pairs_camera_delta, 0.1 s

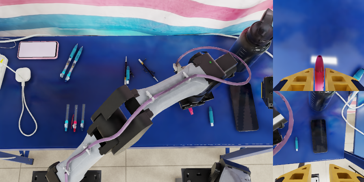R 315 -5 593, 14 -10 99, 99 -2 -14, 18. L 165 35 838, 0 34 94, 96 -27 9, 10. Camera 847, 1 -33 -94

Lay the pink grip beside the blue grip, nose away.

R: grip=-1 | L: position x=+22 y=+23 z=-6 rotation rx=+0.5 ry=+2.9 rz=+9.5 grip=-10
